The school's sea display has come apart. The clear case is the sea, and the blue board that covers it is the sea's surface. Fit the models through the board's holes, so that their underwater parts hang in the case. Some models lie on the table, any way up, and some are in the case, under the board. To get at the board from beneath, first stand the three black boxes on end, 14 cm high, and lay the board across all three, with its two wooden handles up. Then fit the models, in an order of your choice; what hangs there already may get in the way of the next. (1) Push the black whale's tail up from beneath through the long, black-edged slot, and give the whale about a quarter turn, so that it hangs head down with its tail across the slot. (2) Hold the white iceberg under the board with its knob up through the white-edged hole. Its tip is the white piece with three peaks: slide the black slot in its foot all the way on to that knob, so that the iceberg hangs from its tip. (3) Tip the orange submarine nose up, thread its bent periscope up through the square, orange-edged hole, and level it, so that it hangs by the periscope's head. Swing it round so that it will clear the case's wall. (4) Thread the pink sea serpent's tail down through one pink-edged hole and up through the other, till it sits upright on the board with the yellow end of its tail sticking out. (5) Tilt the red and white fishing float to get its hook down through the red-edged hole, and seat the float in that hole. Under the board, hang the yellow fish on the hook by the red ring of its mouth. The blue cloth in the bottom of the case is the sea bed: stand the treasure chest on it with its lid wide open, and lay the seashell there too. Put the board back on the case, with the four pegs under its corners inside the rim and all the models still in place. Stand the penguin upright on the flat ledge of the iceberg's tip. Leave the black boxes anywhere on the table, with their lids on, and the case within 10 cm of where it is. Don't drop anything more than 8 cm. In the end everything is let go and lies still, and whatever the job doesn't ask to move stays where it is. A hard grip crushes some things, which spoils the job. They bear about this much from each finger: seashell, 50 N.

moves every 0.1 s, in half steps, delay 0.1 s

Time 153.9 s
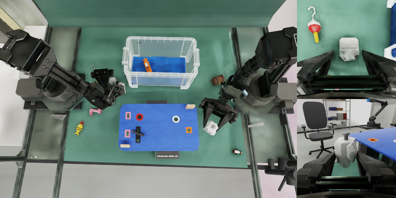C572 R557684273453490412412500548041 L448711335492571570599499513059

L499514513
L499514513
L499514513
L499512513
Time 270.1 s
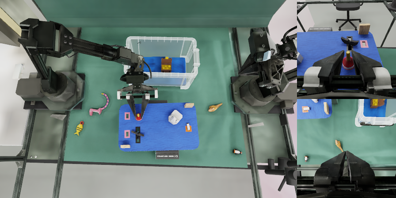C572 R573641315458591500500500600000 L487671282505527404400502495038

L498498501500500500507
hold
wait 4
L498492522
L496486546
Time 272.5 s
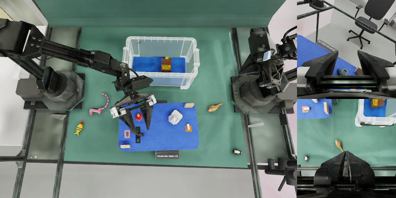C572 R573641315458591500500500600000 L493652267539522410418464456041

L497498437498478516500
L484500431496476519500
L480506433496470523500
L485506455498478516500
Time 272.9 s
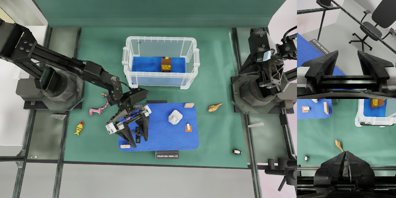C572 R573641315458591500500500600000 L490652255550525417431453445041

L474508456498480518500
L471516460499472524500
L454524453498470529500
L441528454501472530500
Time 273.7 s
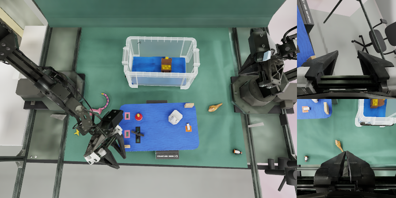C572 R573641315458591500500500600000 L472660242562543434471435430041

L448534503510482520500
L451530502509484518500
L443532503509484522500
L440538510510480526500
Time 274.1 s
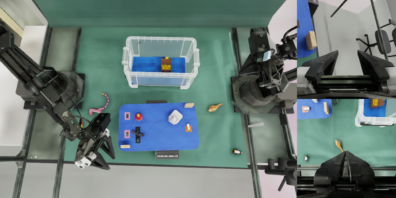C572 R573641315458591500500500600000 L464665242563552443486435426041

L443538513511482522500
L439538515512486519500
L438538522514484520500
L441538525516484519500
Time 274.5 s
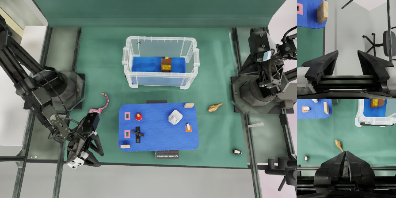C572 R573641315458591500500500600000 L451672246560565454507438421041

L441540529516484519500
L440542534518482519500
L448538531517484517500
L447538535519482516500
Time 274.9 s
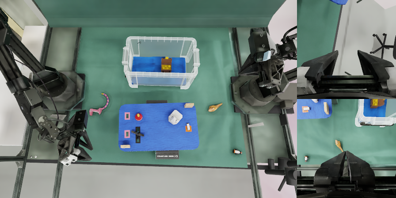C572 R573641315458591500500500600000 L441677251556575464521445419041

L448540542520480518500
L456534536517484515500
L457534538518480514500
L453538546520476518500
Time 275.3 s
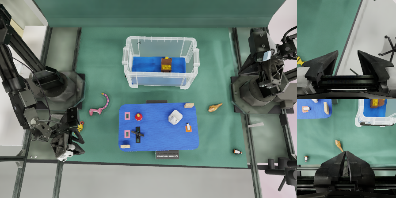C572 R573641315458591500500500600000 L432683257551583477538455419041

L466532535518482512500
L468530534518480512500
L466534539521474515500
L463540544524468518500
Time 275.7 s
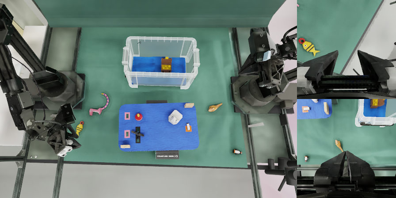C572 R573641315458591500500500600000 L424689264542590493556468424041

L466540541522466519500
L474536534519464516500
L480534525518462514500
L481530518518462514500
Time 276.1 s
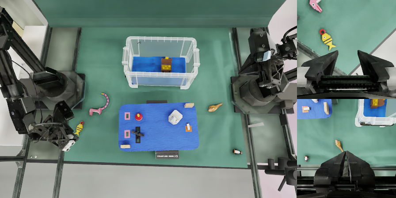C572 R573641315458591500500500600000 L418695271530595511576483437041

L484528515516464513500
L495518508511476506500
L499514509510478505500
L498512507513476506500
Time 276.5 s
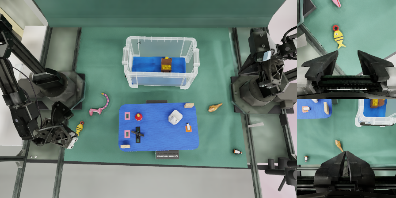C572 R573641315458591500500500600000 L415698272523596518585490448041

L497512508513476506500
L500510506510482503500
L502510506510484503500
L500510506510482505500
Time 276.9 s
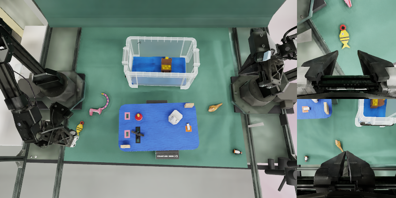C572 R573641315458591500500500600000 L413700273516596525591495458041

L499510509512480504500
L501510508511482502500
L503506503509488501500
L508502503506494500500
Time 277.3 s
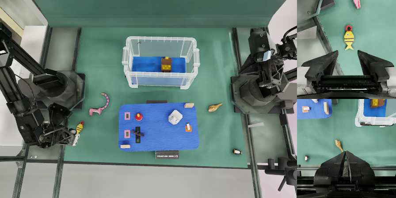C572 R573641315458591500500500600000 L411701274511595530595500468041

L510502503
L511500500
L511500500
L511500500
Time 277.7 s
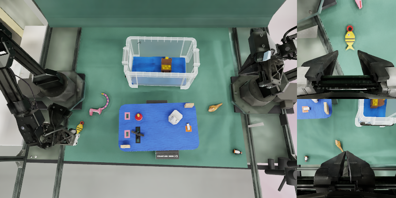C572 R573641315458591500500500600000 L411701274510595530595500468041

L510502503
L505500502
hold
hold
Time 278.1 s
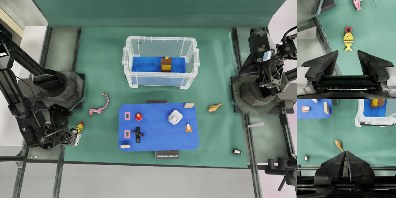C572 R573641315458591500500500600000 L412701275511594532595500469041

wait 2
L502522506
L506540510
L504536511
L503536518
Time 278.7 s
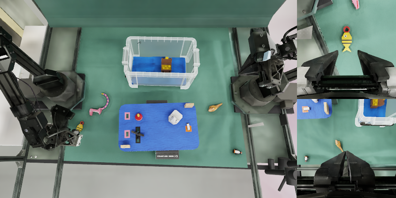C572 R573641315458591500500500600000 L413705274511595531595499469041

L502536521
L502536521
L500526517
L498522516
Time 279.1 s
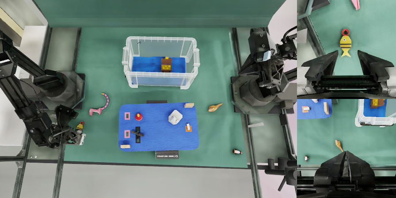C572 R573641315458591500500500600000 L414710276511595531595499469041

L498522518
L496522519
L498520518
L498520518
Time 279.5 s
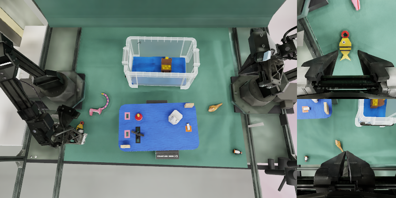C572 R573641315458591500500500600000 L415713277511595530595499469041

L496520519
L496514517
L494510513
L496506512
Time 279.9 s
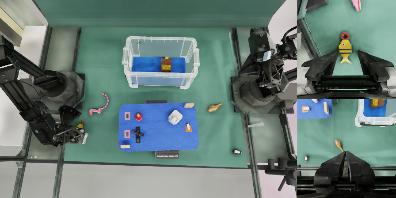C572 R573641315458591500500500600000 L415715277511595530595499469041

L495506515
L494504513
L494504513
L497504510
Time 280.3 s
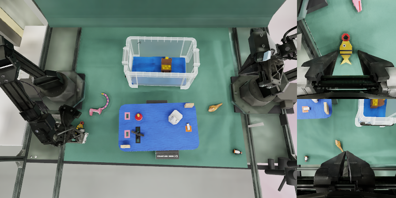C572 R573641315458591500500500600000 L415715278511594531595499469041

L498502505
hold
hold
hold
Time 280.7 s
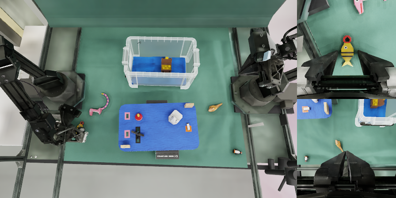C572 R573641315458591500500500600000 L414716279511594532595500469041

L500500500500500500460
L502498499500500500460
L501500497500500500474
L500500500500500500476
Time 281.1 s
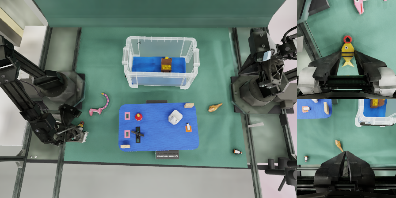C572 R573641315458591500500500600000 L414716279511594532595500469025

L500500500500502500476
L499500498500502500476
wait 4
L499476498
L501452497
L499444475486506503490
L498448451471510507490
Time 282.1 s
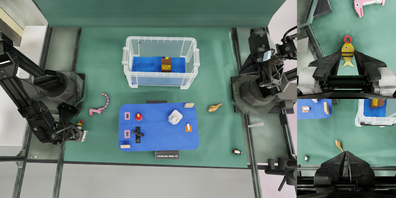C572 R573641315458591500500500600000 L414710279510595531594500467025

L501462435461514509490
L505472429457514506490
L508480426456514504490
L507482424456516502490
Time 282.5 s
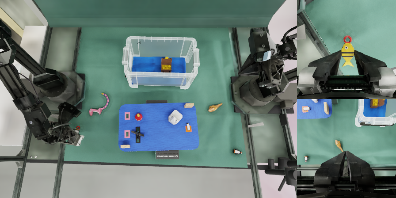C572 R573641315458591500500500600000 L413706269507599508591497458025

L505488425458520501490
L504492428457522500490
L504496432460522496490
L506496433461522494490
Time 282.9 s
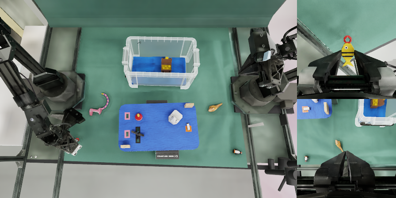C572 R573641315458591500500500600000 L413705257505598482583486447025

L510498436462522491490
L513504439465520488490
L520506445467518481490
L525508449469518476490
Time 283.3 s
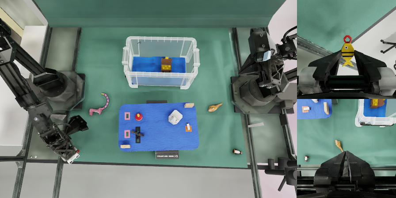C572 R573641315458591500500500600000 L414705246508592461573468439025

L533508457473516470490
L539506463476512466490
L543504473481510462490
L548500479484510459490
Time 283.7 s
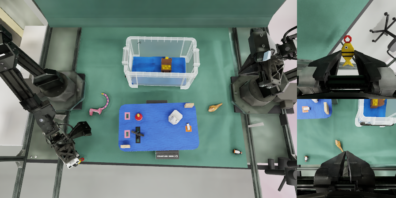C572 R573641315458591500500500600000 L422707239523581445556443439025

L550500491492508456490
L556500500495504455490
L556500511500498455490
L555500515504496455490
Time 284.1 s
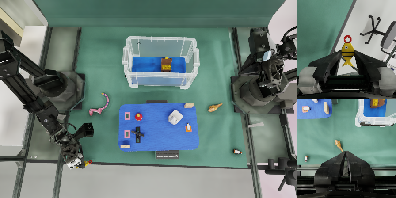C572 R573641315458591500500500600000 L430707239539572443538431439025

L554496522509496456490
L551494527511496457490
L548494535516494457490
L547494538518494459490
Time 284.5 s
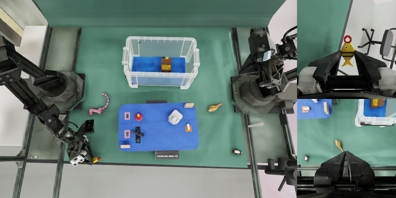C572 R573641315458591500500500600000 L439706244558563448521428434025

L542492542521492460490
L541490544523492459490
L538488548526492462490
L537488550527492464490
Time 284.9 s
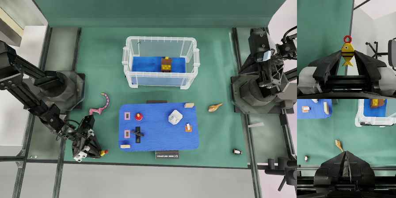C572 R573641315458591500500500600000 L447705252573554459507434425025

L533486552529492465490
L530486555532490466490
L526482556533490468490
L522482558533488468490
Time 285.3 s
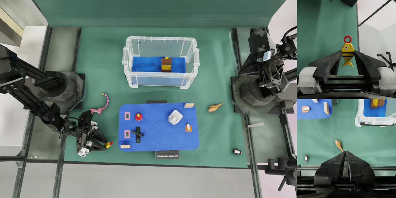C572 R573641315458591500500500600000 L453703261585545473500448414025

L520482557535488469490
L517480556536488471490
L513478557537488473490
L511476556536488476490
